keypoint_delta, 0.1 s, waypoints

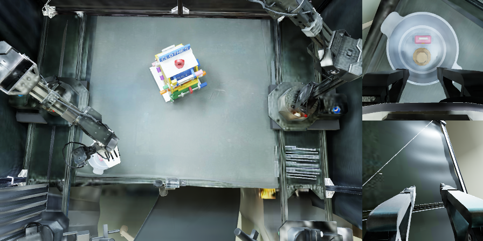R 6 321 472, -76 -51 41, 16 -75 -64, 30. L -267 991 76, -24 97 -10, -46 -2 89, 41. Camera 1064, 1 98 19, 100 -1 0

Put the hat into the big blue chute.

R507567565486519488462545476 L497496500498501501502500493
